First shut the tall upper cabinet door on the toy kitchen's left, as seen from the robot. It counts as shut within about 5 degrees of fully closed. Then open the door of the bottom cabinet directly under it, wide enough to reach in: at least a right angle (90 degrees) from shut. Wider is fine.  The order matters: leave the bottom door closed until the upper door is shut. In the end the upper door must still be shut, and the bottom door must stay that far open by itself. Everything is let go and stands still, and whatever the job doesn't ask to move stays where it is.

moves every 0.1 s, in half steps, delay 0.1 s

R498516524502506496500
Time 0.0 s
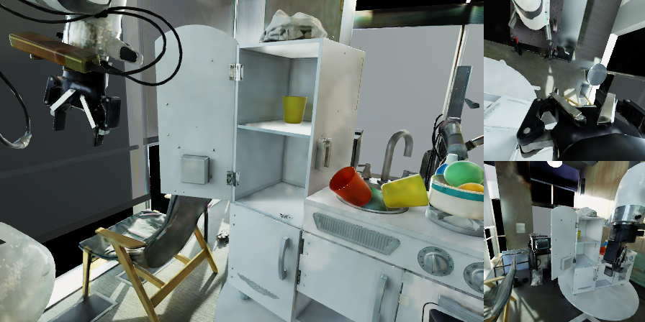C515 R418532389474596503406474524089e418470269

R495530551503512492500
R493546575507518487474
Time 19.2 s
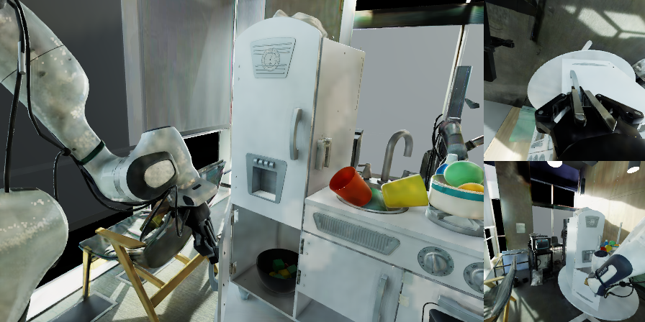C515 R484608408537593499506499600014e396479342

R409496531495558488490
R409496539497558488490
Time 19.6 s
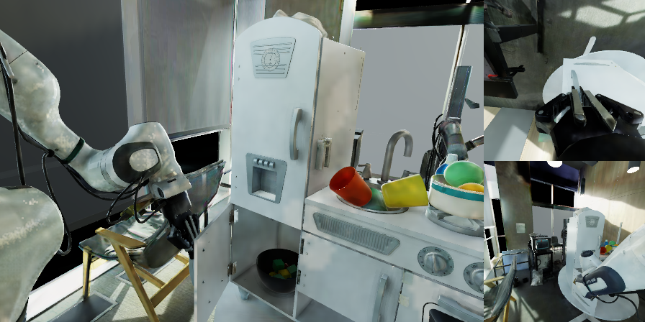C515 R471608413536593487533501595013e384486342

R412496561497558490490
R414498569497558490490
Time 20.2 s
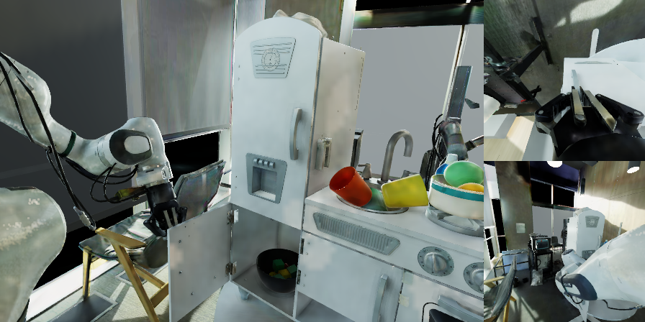C515 R457608423529592473564502577013e380495349

R452498561499532492490
R456498559499528492490
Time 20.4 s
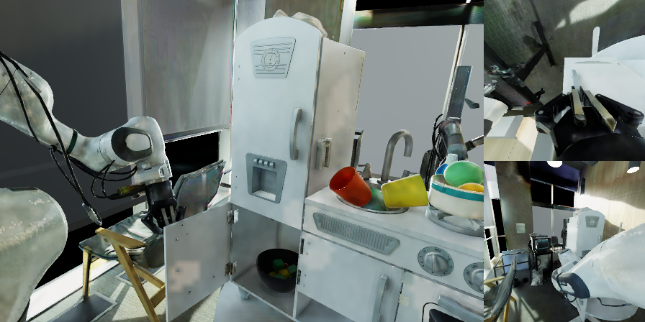C515 R455608425527592470569503572013e380497351

R465498550501520490490
R471498547501518490490
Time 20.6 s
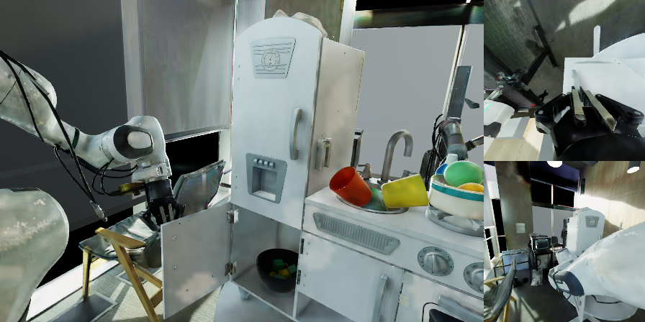C515 R453608427525592469573503568013e381498353

R472498545501516490490
R472498545501516490490
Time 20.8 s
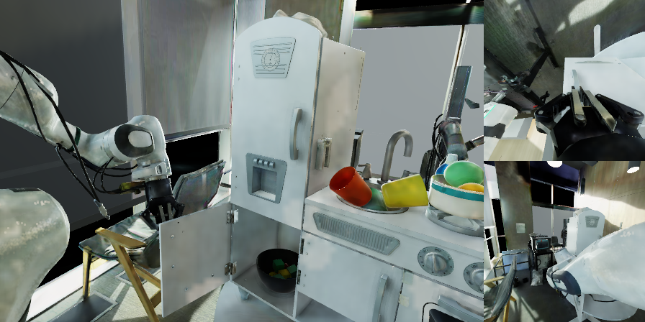C515 R452608429524592468575503566013e381499354

R474498545501516490490
R474498545501516490490
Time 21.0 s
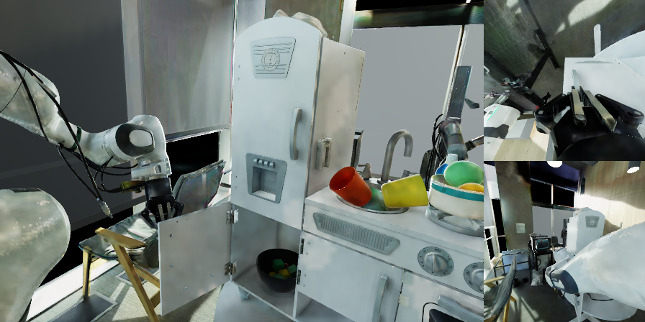C515 R451608430523592467577503564013e381500355

R476498545501514490490
R478498540501512490490
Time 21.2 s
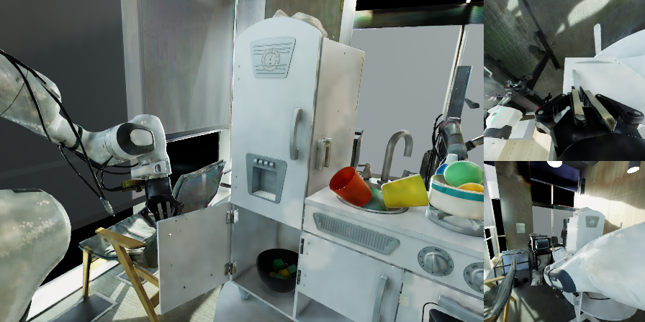C515 R450608431522592466579503561013e382500356

R481498536501510490490
R485498532501506490490
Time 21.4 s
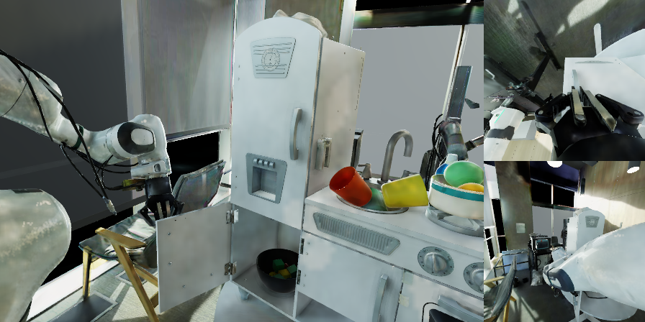C515 R450608432521592466580504560013e382501356

R487498529501504490490
R487498527501504490490
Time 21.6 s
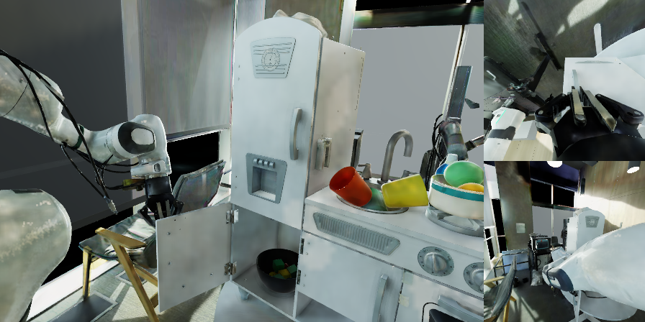C515 R450608432521592466580504560013e382501357

R487498527501504490490
R489498527501504490490
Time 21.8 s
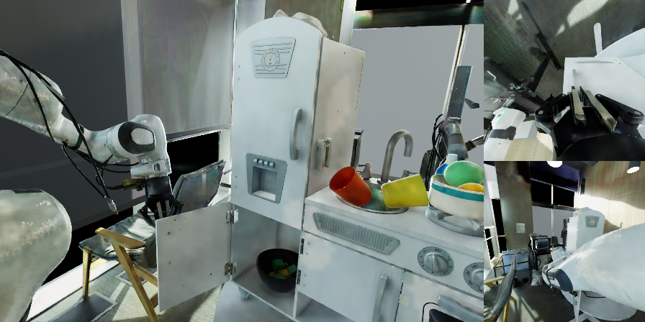C515 R449608433522591465581503558013e382502357

R490498523501500492490
R494498517
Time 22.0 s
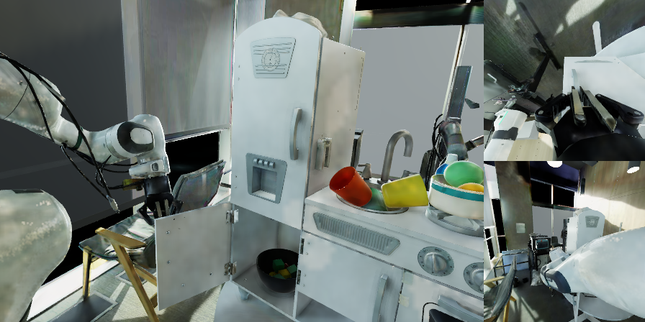C515 R448608434523591465582501557013e381503358

R497498510
R499498506
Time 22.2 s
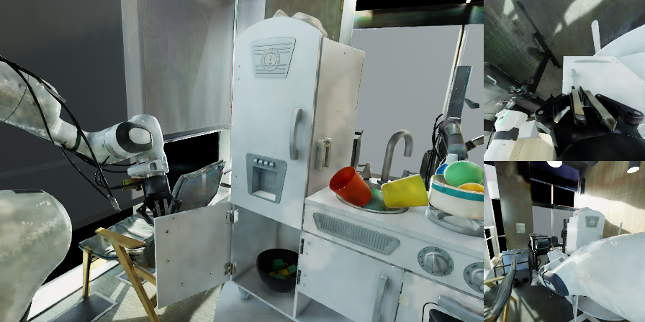C515 R448608435524590465582500557013e381504358

R498498504
hold
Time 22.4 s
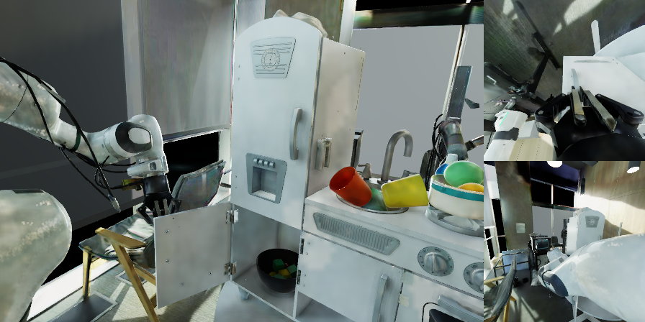C515 R448608435525590465582500557013e381504358

hold
hold
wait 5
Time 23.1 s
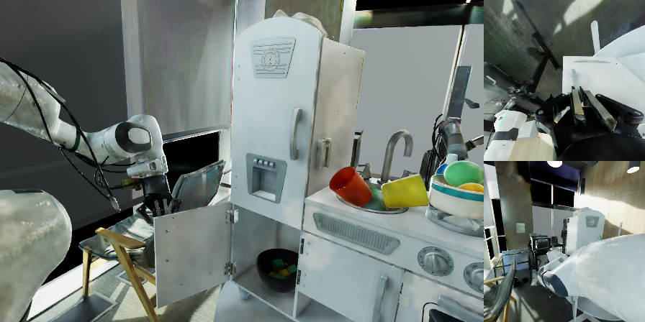C515 R448608436525590465582500558013e381505358

R502496500500498502540
R502492498500500502540
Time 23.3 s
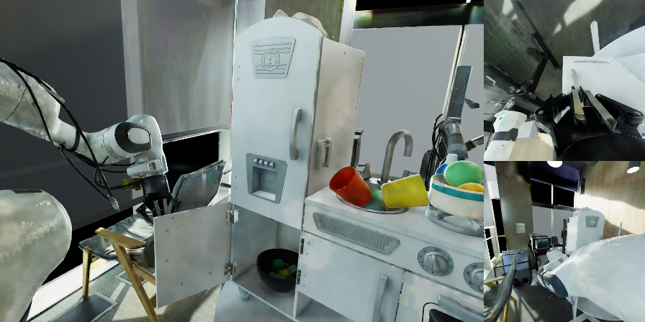C515 R448608436525590465581500558014e381505358

R493464511500500502540
R482434520498502502540
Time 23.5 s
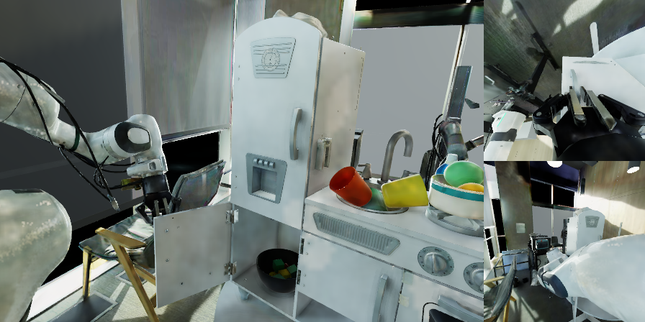C515 R448607437526591467581499559033e381504358

R471396535498502502540
R462368540496504502540
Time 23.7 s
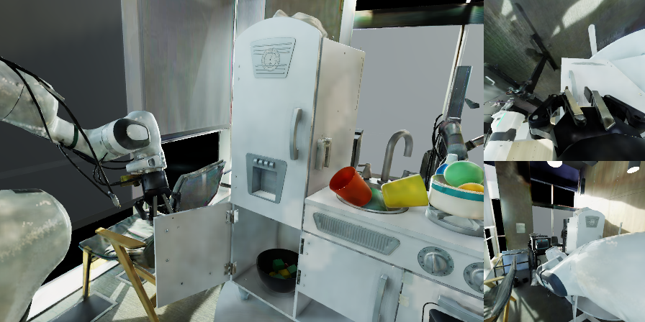C515 R446602441527591468579498561052e381504357

R470394525494508503536
R483430508494510503527
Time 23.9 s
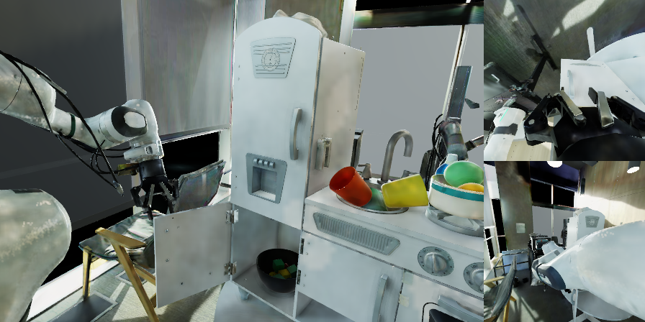C515 R443593445527591469579498562072e382502357

R497468490494510501517
R506488483494510499508
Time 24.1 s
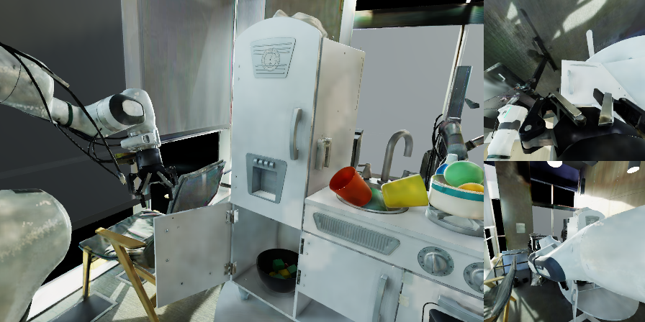C515 R441590446526592470579498562089e383500357

R508494481492510499500
R506496481492510499500
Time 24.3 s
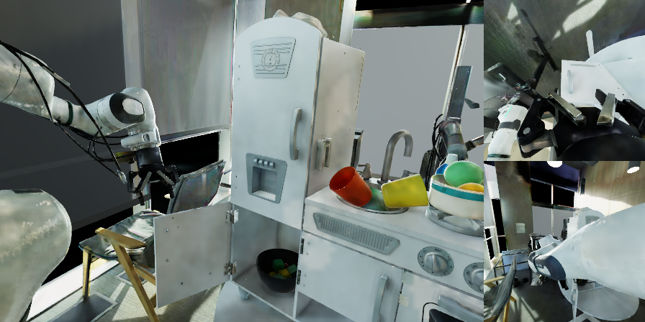C515 R442589446526591469579498561089e383500357

R505496485494508501500
R501496494498506500500
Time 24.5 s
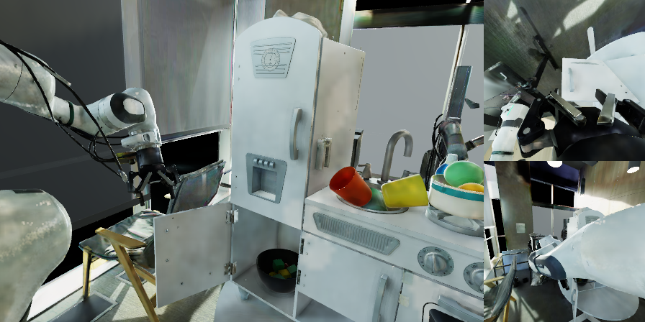C515 R443589444526591466580499559089e384500357

R498496498
R494496499
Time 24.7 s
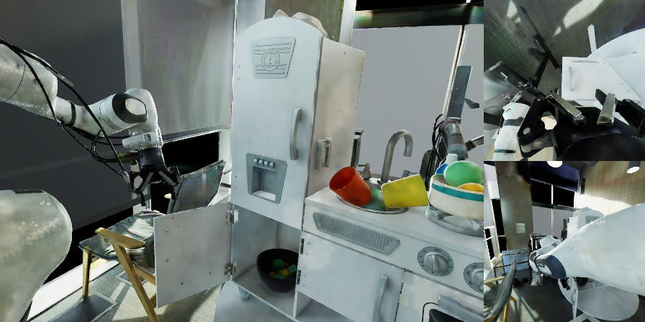C515 R443589444526590466581499558089e384500357

R494498499
R496500500
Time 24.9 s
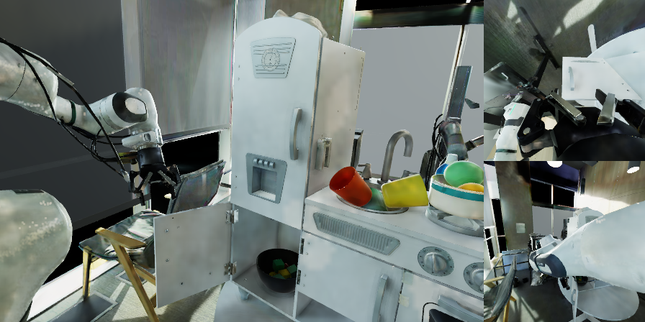C515 R442589444525591466581499558089e384500357

hold
hold
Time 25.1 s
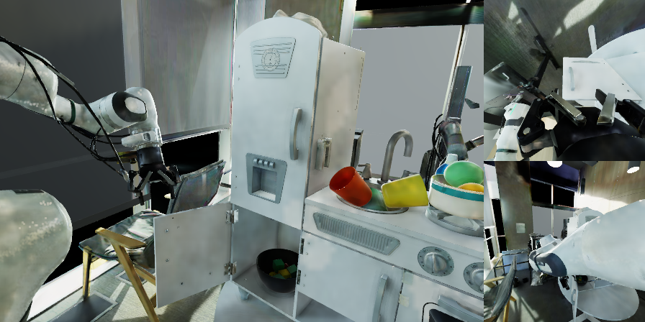C515 R442589444525591466581500558089e385499357

hold
hold
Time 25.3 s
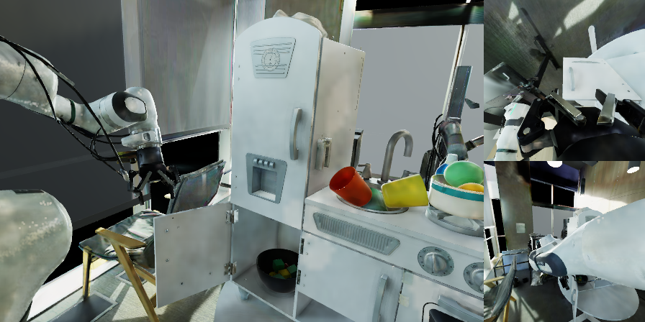C515 R442589444525591466581500558089e385499357

hold
hold
